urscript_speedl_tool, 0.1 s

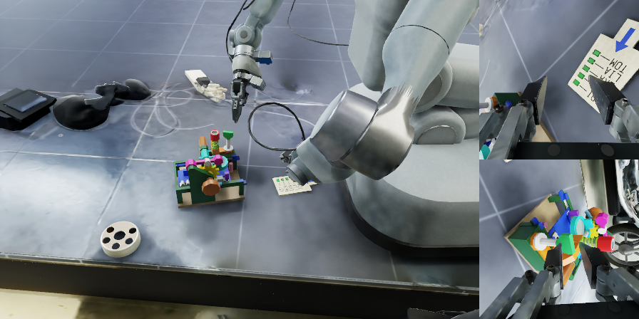R -14 699 1012, -15 57 -81, -24 -81 -53, 21. L 151 776 869, -6 69 72, 64 58 -50, 46. Camera 873, 0 65 76, 100 0 0

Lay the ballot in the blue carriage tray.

speedl(in_tool([0.018, -0.051, 0.011, -0.10, 0.01, -0.24]), a=5) # right
rq_move(204) # right
speedl(in_tool([0.092, 0.060, 0.073, -0.62, 0.15, 0.34]), a=5) # left
rq_move(137) # left
